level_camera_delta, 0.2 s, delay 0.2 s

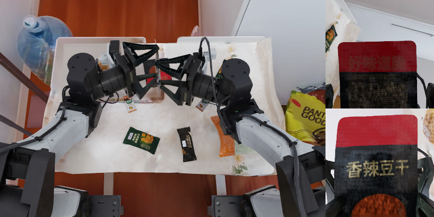R -9 668 313, -93 11 36, 1 96 -28, 70. L -29 675 344, 87 13 47, 0 -96 28, 97. Camera 864, -1 95 32, 100 1 0

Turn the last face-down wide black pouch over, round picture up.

R496501499503498497495 L468500516500494500501
